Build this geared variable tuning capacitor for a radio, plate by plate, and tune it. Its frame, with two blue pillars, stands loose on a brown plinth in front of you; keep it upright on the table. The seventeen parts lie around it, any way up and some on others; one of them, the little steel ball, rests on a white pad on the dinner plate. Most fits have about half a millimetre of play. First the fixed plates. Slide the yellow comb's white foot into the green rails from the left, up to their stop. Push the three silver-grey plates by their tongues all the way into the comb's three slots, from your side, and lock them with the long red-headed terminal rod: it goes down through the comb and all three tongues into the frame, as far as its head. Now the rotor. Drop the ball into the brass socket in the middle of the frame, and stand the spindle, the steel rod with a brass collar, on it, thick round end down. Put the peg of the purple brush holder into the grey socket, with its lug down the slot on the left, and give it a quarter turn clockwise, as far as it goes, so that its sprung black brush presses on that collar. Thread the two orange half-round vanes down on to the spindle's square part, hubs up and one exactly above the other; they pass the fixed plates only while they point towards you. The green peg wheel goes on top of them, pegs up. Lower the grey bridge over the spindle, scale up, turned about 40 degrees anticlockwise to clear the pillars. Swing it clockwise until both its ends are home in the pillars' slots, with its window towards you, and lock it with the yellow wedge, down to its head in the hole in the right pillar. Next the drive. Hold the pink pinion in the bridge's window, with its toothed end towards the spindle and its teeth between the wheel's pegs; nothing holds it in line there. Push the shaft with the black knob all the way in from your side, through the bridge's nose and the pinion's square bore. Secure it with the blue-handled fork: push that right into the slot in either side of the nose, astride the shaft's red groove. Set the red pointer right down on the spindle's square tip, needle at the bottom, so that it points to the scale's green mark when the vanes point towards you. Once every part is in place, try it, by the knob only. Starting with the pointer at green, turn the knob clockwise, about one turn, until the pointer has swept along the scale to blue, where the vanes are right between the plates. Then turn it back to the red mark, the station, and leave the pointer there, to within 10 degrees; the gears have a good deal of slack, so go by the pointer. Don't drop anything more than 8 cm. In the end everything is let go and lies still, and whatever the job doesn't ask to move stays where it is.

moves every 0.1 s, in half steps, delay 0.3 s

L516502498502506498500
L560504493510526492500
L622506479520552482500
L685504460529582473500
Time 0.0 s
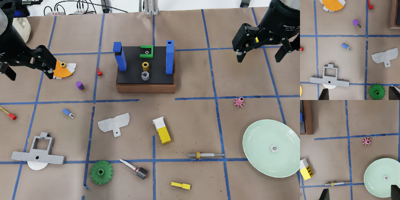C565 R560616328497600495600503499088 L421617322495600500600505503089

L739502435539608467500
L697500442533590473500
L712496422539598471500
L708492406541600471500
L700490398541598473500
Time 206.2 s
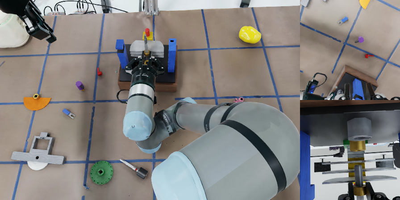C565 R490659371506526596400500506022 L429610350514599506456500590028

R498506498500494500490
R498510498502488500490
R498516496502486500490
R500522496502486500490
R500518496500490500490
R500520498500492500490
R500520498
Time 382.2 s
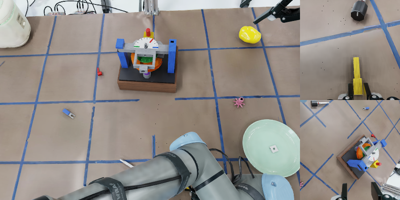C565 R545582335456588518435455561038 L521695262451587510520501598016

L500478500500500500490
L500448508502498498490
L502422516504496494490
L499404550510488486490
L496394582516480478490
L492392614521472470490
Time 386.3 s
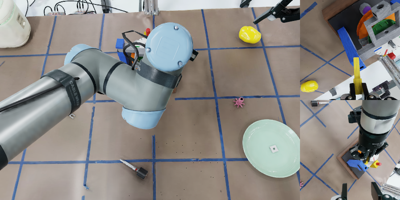C565 R545582335456588518435455561038 L513630357512575565416473547013

L497502526516480480490
L497502524514482480490
L496502522514482482490
L496502522514484482490
L496502522512484484490
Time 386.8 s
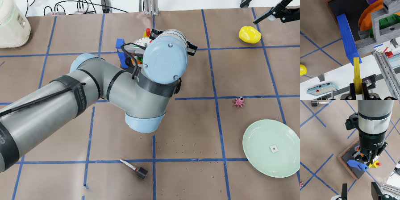C565 R545582335456588518435455561038 L513630362513567573408481534013

L498502520512486484490
L498502514510488488490
L498502514508490490490
L498502512508490490490
L498500512508490490490
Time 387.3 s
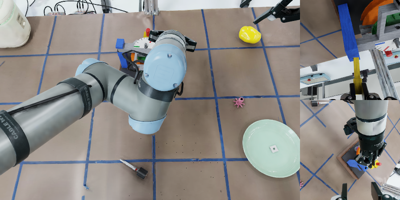C565 R545582335456588518435455561038 L512631366512561578404487525013

L498500512508490490490
L500500512508492490490
L500500510506492492490
L500500510506494492490
L500500510506494492490
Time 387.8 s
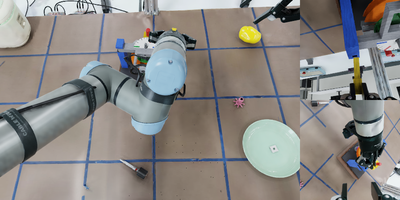C565 R545582335456588518435455561038 L512631368511557581402492519013

L500498510506494492490
L500498510506494494490
L500498508504494494490
L500498506504494496490
L500498506504494494490
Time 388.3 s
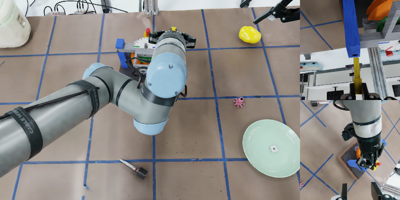C565 R545582335456588518435455561038 L512631369511554583401495516013

L500498508504494494490
L500498508506494494490
L500498510506494494490
L500498508506496494490
L500498506504496496490
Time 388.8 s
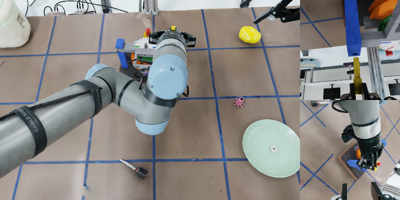C565 R545582335456588518435455561038 L512631370509552585401498512013

L500498504
hold
hold
hold
hold
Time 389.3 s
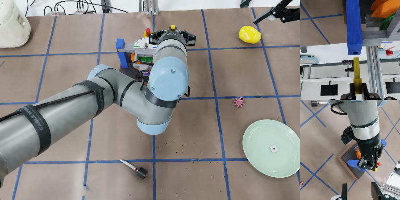C565 R545582335456588518435455561038 L511631371509550586401500510013

L500504500
L500510500502500498490
L500518500
L500526500
L500524500
L500526500
L500526500
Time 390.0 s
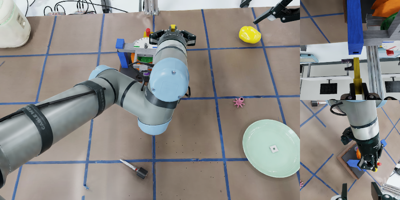C565 R545582335456588518435455561038 L512632371509549587400501510013

L498524500
L498526498
L500530498
L500534496
L500534496
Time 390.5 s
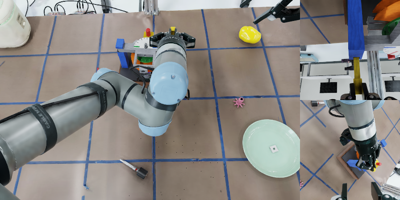C565 R545582335456588518435455561038 L512634372509548587400501509013

L500500500500500500490
hold
L500480502
L500478502
L500484502
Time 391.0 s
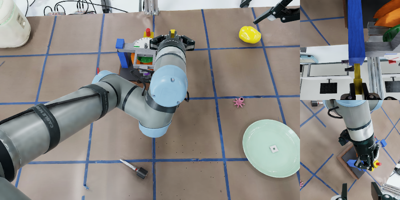C565 R545582335456588518435455561038 L512637372509549587400501510013

L500492500
hold
hold
hold
L500504500
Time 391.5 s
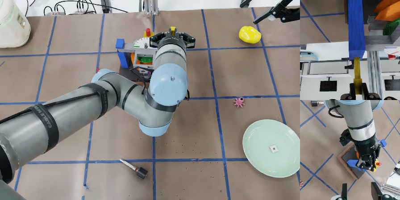C565 R545582335456588518435455561038 L512634372509547588400502509013

L500504500
L500500500
L500496500
L500496500
L500494500
L500494500
L500496500
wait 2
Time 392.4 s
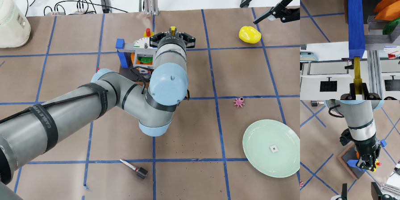C565 R545582335456588518435455561038 L512634372509548588400502509013

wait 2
L498502498
L498506496498502502490
L498510496
L498516496
L498522498
L498524500
L498526500
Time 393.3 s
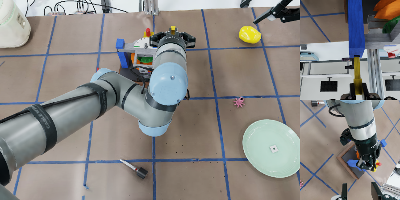C565 R545582335456588518435455561038 L512633371509548587401501510013

L498530500
L498530500
L498530500
L498526500
L498524500
